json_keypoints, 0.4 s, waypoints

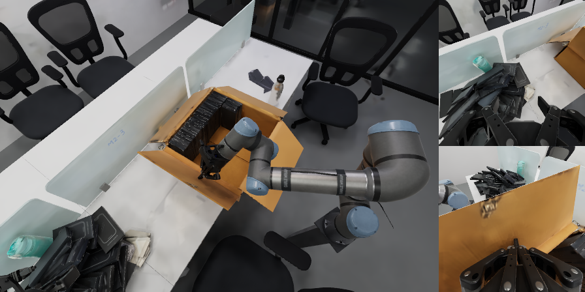R 481 26 301, 2 65 -76, 100 -4 -1, 0. L 369 531 423, 48 -1 -88, -1 -100 0, 88. Camera 172 115 1107, 43 -25 -87, -50 -87 0
{"right": {"points": [477.7, -52.0, 392.2, 470.6, 26.5, 301.2, 490.6, 25.6, 301.0]}, "left": {"points": [311.4, 532.1, 528.2, 368.7, 477.1, 423.3, 369.9, 584.7, 422.8]}}

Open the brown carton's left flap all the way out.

{"right": {"points": [459.7, -13.1, 381.4, 458.4, 51.6, 279.8, 478.6, 48.6, 279.8]}, "left": {"points": [311.4, 532.1, 528.2, 368.7, 477.1, 423.4, 369.9, 584.7, 422.8]}}
